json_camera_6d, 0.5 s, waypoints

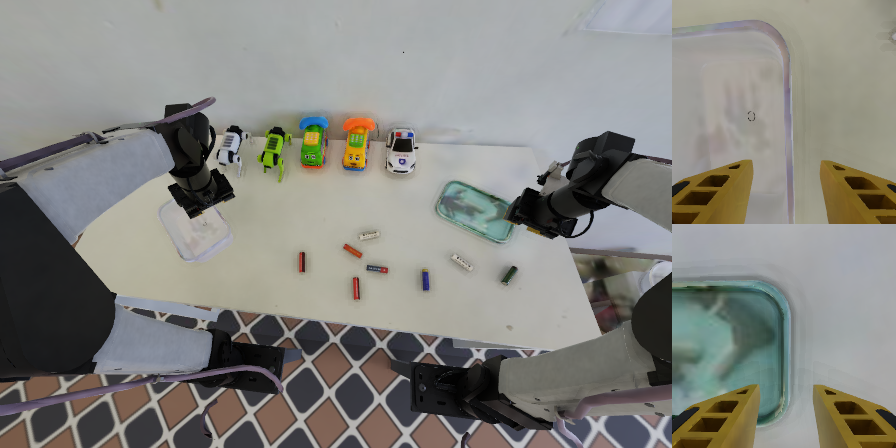R 424 -4 563, 15 24 96, 86 45 -24, 33. L -288 -47 571, -25 27 93, 79 -50 36, 43. Camera 563, -3 -44 -90
{"right": {"position": [0.424, -0.004, 0.563], "rotation": [0.492, -0.860, 0.138, 0.858, 0.452, -0.245], "gripper": 0.033}, "left": {"position": [-0.288, -0.047, 0.571], "rotation": [-0.563, -0.821, 0.093, 0.789, -0.500, 0.357], "gripper": 0.043}}

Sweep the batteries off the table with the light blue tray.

{"right": {"position": [0.428, -0.002, 0.564], "rotation": [0.508, -0.852, 0.130, 0.847, 0.465, -0.258], "gripper": 0.033}, "left": {"position": [-0.294, -0.048, 0.571], "rotation": [-0.572, -0.817, 0.073, 0.776, -0.510, 0.371], "gripper": 0.042}}
